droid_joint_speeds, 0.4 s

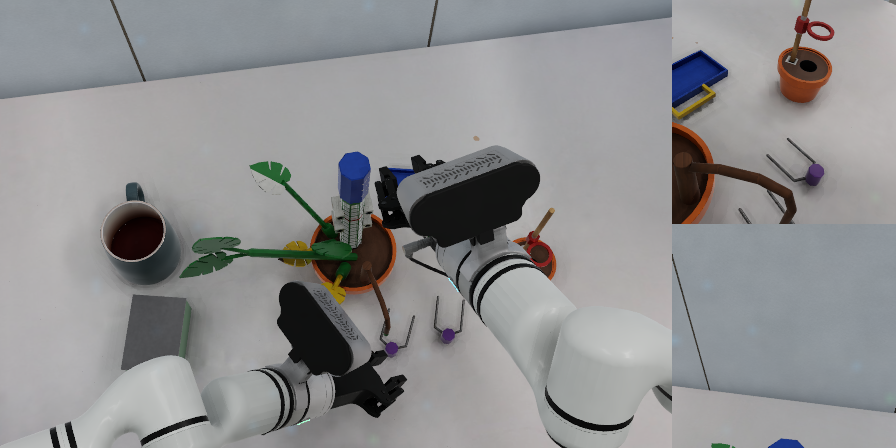R joints 49 90 -129 -129 16 90 72, 428 -79 282, 77 22 -60, 26 -97 -3, 27. L joints -36 -100 148 96 -41 -39 -18, 279 -54 78, 21 -60 -77, -86 -49 15, 29. Camera 102 23 1030, 35 -4 -94, -11 -99 0

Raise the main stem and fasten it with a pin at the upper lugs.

[-0.80, -0.39, -0.24, 0.42, -0.36, -1.65, -0.37, 0.66, -0.25, -0.61, 0.00, -0.27, 0.60, -0.51, -0.38, 0.53]
